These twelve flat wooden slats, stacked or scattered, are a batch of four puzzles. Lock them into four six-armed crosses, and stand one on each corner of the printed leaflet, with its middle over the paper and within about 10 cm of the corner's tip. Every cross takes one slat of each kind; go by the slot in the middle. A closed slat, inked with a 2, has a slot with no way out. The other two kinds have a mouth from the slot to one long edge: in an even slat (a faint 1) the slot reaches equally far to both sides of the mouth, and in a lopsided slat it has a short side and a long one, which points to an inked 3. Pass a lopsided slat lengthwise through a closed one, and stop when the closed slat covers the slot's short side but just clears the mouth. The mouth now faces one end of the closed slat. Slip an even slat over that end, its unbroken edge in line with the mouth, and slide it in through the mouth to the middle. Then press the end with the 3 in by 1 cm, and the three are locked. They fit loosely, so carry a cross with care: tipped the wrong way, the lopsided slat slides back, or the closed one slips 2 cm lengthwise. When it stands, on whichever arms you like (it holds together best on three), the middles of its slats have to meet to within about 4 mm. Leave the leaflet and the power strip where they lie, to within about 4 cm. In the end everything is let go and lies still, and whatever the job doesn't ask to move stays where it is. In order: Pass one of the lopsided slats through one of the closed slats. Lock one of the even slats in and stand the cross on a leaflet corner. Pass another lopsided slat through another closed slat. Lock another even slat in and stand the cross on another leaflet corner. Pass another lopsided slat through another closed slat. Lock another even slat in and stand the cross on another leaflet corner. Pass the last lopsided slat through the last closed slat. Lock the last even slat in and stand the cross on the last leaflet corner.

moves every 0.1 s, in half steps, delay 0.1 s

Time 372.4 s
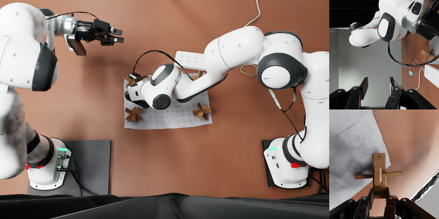C570 R467761386465568565422441519027e584647342 L460697396599500484500600501045e410619321

R504502496
R504502496
R504502496
R506500496500500498519
R506500496500500498519
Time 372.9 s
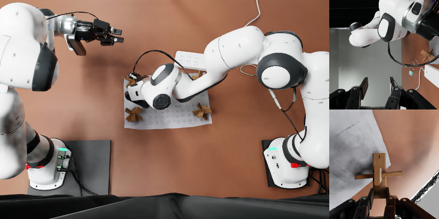C570 R467761386465568565422441519027e584647342 L460697396599500484500600501045e410619321

R506502496500500498519
R504498500500502500511
R502494506
R502492508
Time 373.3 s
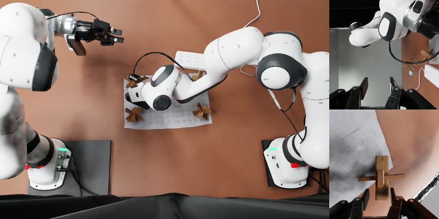C570 R468762385465569564421442519046e584647341 L460697396599500484500600501045e410619321

R502492508
R500492506
R500492506
R502494504
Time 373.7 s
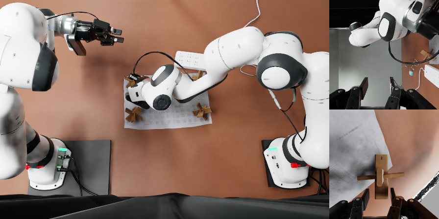C570 R468762385465568564421441520046e584647341 L460697396599500484500600501045e410619321

R502498504
hold
hold
hold
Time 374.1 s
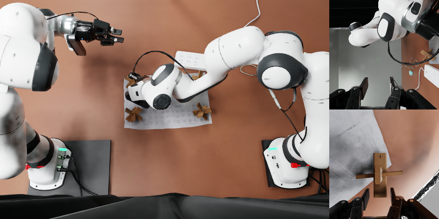C570 R468761386465568564422441520046e584646341 L460697396599500484500600501045e410619321

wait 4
R504494490
R508484482
R517464464
R527446451
R533432445
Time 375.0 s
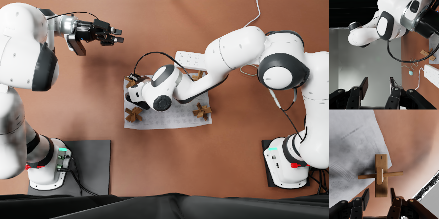C570 R468760383465568564422441520046e585645340 L460697396599500484500600501045e410619321

R537428447
R537432455
R535442465
R529452473
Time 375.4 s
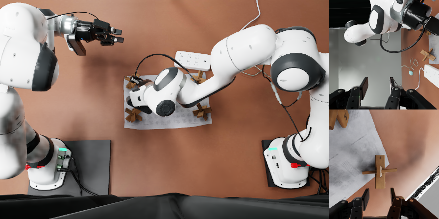C570 R471751375465568564422441520046e588636336 L460697396599500484500600501045e410619321

R524460479
R518466484
R514472488
R512474490
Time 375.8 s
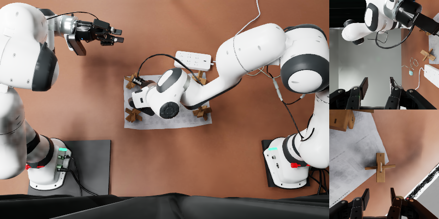C570 R474746372466568565422441520046e591631333 L460697396599500484500600501045e410619321

R510474490
R508474490
R506474490
R504478492
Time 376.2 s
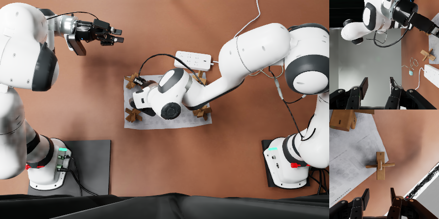C570 R476743371466568565422441520046e593629332 L460697396599500484500600501045e410619321

R502484494
R502488496
R500490498
R500490498
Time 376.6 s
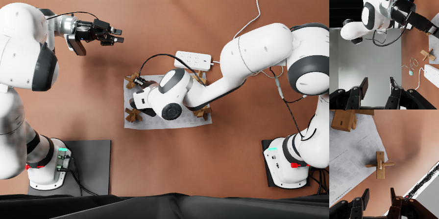C570 R476742370466568565422441520046e593628331 L460697396599500484500600501045e410619321

R498490498
R498490498
R500494500
hold
hold
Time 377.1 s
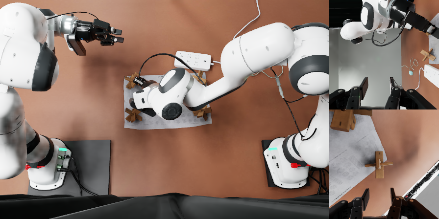C570 R476741370465568565422441520046e594628331 L460697396599500484500600501045e410619321

hold
hold
hold
hold
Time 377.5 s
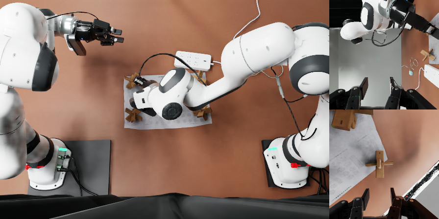C570 R476741370466568565422441520046e594628331 L460697396599500484500600501045e410619321

hold
hold
hold
hold
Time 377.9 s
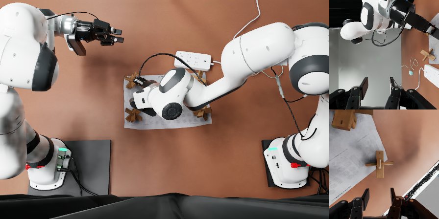C570 R476741370466568565422441520046e594628331 L460697396599500484500600501045e410619321

hold
hold
hold
hold
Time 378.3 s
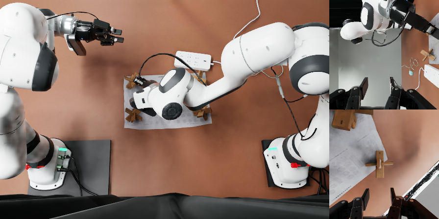C570 R476741370466568565422441520046e594628331 L460697396599500484500600501045e410619321

hold
hold
hold
hold
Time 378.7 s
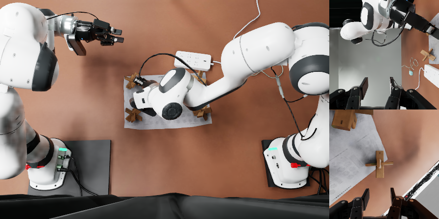C570 R476741370466568565422441520046e594628331 L460697396599500484500600501045e410619321

done
